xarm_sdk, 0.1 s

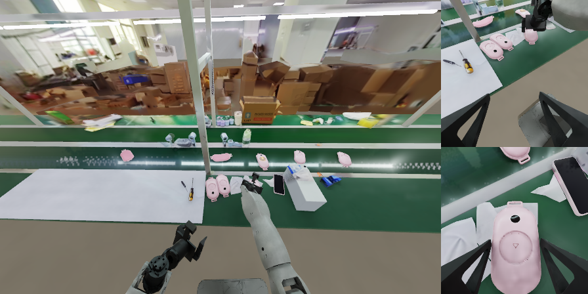R 617 -159 32, 51 -34 -79, -55 -84 0, 89. L 322 177 158, 64 -45 -62, -57 -82 0, 89. Base. Camera 159 59 837, 75 0 -67, -2 -100 -2
right.set_servo_cartesian([616.7, -159.4, 31.9, 179.8, -37.8, -32.9])
right.set_gripper_position(843)
left.set_servo_cartesian([321.7, 177.0, 158.1, 179.7, -51.3, -34.4])
left.set_gripper_position(842)
base.move(0.0, 0.0, 0.0)

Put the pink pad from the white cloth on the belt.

right.set_servo_cartesian([615.1, -158.0, 24.5, 179.7, -37.4, -32.8])
right.set_gripper_position(841)
left.set_servo_cartesian([321.8, 177.0, 158.0, 179.6, -51.3, -34.3])
base.move(-0.2, 0.0, 0.0)
